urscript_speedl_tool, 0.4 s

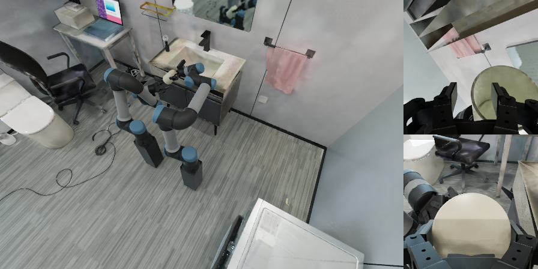R -236 1045 1226, -79 52 34, 40 1 92, 75. L -299 1137 1215, 96 -14 24, -28 -50 82, 40. Camera 1674, 0 85 53, 100 0 0

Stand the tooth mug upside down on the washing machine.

speedl(in_tool([0.016, -0.004, -0.094, -0.02, -0.02, 0.05]), a=5) # right
rq_move(151) # right
speedl(in_tool([-0.001, 0.000, -0.054, 0.00, 0.00, 0.01]), a=5) # left
rq_move(136) # left
